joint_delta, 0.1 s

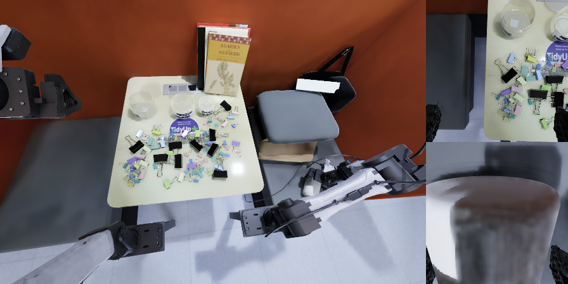R joints -73 163 94 -21 -1 -37, 123 -629 38, 1 0 -100, -59 -80 0, 94. L joints 13 76 99 -84 7 12, 272 272 601, 48 -1 -88, -2 -100 0, 94. Camera 50 0 851, 41 -11 -90, -13 -99 6

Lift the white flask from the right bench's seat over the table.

R501501498497502501496
